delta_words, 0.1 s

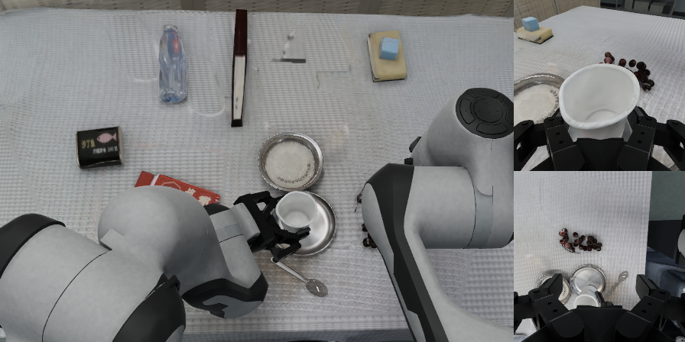R 249 963 314, -2 100 2, -1 2 -100, 85. L 72 1196 354, 74 52 42, 49 0 -87, 63. Camera 1285, 0 94 35, 100 0 0

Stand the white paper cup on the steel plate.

L right 10 down 12 away 4 tipleft 1 close 1
